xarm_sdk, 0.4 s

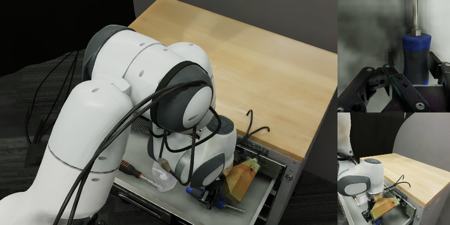R 463 -94 -195, 2 -2 -100, -100 0 -2, 51. Camera -143 -313 889, 57 35 -74, 52 -85 0
arm.set_servo_cartesian([462.7, -93.8, -195.4, -178.8, -1.4, -89.9])
arm.set_gripper_position(492)

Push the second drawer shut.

arm.set_servo_cartesian([452.7, -80.2, -121.7, -179.3, -0.5, -93.1])
arm.set_gripper_position(429)
